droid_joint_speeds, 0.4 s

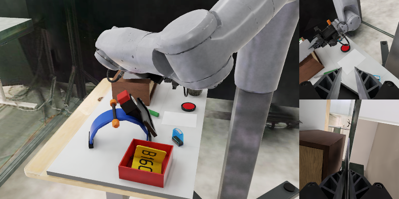R joints -75 -42 2 -78 -1 39 -68, 378 -267 155, 99 -6 -9, 9 16 98, 4. L joints 40 -42 -15 -92 -20 -16 -64, 306 21 274, -31 -72 -62, -80 55 -25, 20. Camera 131 865 680, 20 -85 -49, -97 -23 0

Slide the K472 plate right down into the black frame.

[-0.02, 0.09, 0.32, -0.42, -2.07, 0.81, 2.06, 1.00, -0.51, -0.53, 0.00, 0.54, 0.30, -0.97, -0.61, 0.74]
